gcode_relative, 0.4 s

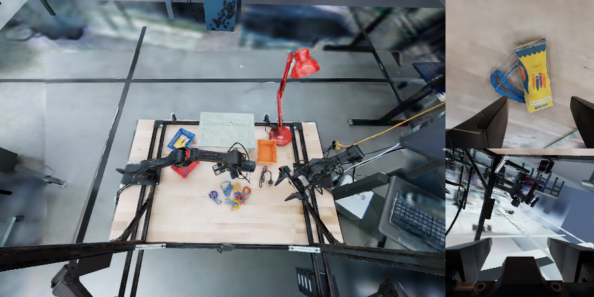R -127 -249 198, -59 81 -2, -76 -56 -32, 79. L 58 7 71, 38 14 -91, -44 90 -4, 49. Camera -307 26 1043, 43 0 -90, 1 -100 0

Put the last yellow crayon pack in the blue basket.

T2 G91 G1 X3.2 Y1.5 Z-8.2 A1.0 B-0.3 C-0.2 S49.5
